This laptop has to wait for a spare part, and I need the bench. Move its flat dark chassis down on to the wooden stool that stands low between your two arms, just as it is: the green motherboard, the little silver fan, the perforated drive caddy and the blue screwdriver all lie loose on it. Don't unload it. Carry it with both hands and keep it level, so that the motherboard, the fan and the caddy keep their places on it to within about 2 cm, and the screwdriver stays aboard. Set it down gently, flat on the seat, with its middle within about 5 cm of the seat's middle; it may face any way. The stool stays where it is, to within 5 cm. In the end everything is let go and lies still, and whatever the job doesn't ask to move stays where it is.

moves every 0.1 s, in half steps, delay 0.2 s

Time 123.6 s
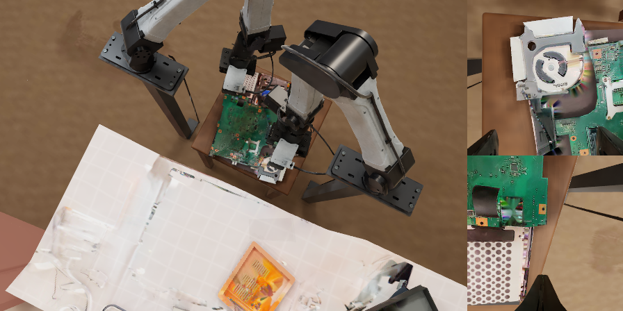C580 R497752355479597490403480515000 L536750297488596475408498538069

R463516476503498495500
R477530473502498493500
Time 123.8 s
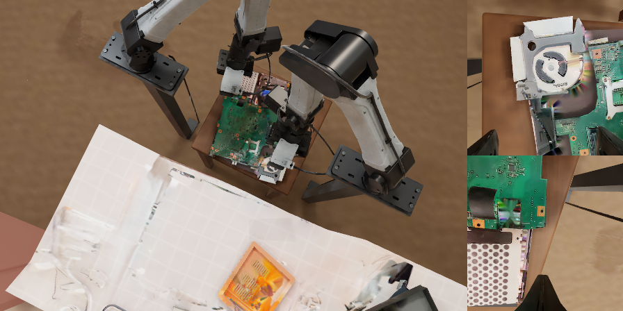C580 R492753353480598491403481514000 L536750297488596475408498538069

R483548470502496491500
R476552468500496494500
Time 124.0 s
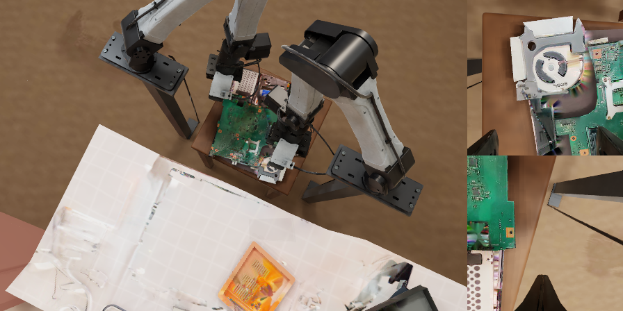C580 R489753351480598492403481514000 L536750297488596475408498538069

R465564467
R481570472
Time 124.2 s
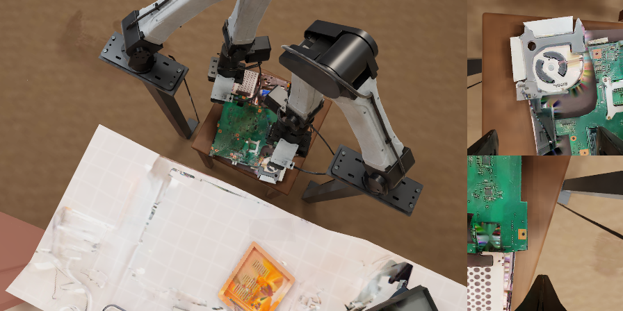C580 R488757349482598493403483515000 L536750297488596475408498538069

R504570478
R513560481
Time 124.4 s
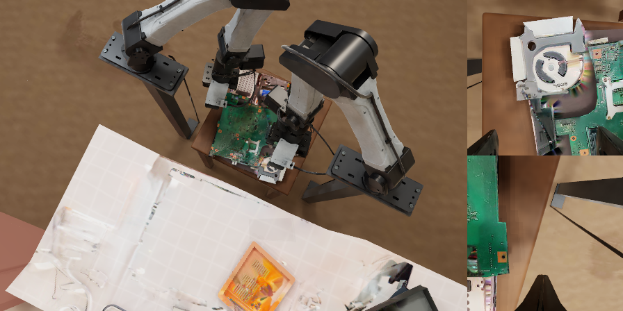C580 R485762347481598493403482514000 L536750297488596475408498538069

R524538482
R528526481
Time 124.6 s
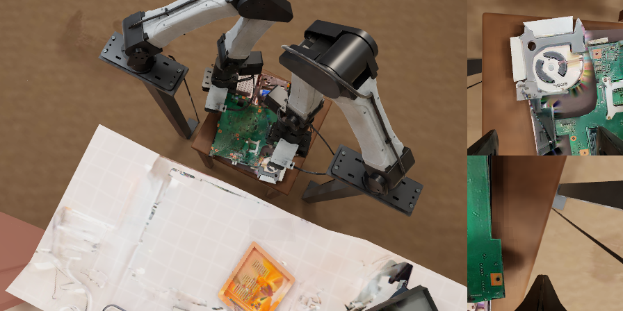C580 R486767347482598494402483514000 L536750297488596475408498538069

R520516477
R513514475495498506500
